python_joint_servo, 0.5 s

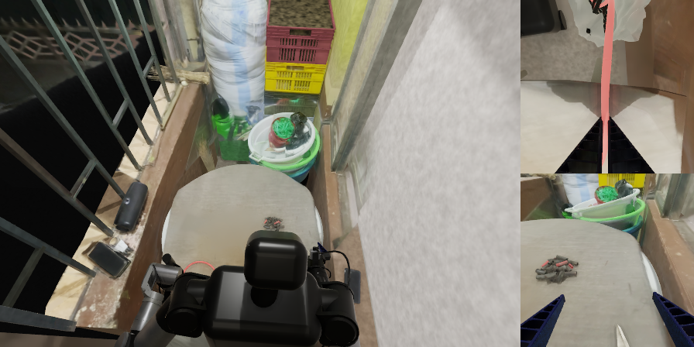R joints 31 -18 14 -118 -3 3 -84, 338 -213 110, 95 16 -28, 16 -99 0, 103. L joints 30 39 8 -124 36 82 -89, 130 401 14, -1 7 -100, 12 99 7, 8. Camera -143 12 1384, 57 2 -82, 6 -100 2
right.servo_j([0.539, -0.313, 0.251, -2.058, -0.049, 0.060, -1.458])
right.gripper.move(0.103)
left.servo_j([0.518, 0.672, 0.147, -2.166, 0.628, 1.434, -1.551])
left.gripper.move(0.008)

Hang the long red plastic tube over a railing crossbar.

left.servo_j([0.410, 0.810, 0.222, -2.269, 0.814, 1.701, -1.583])
left.gripper.move(0.000)
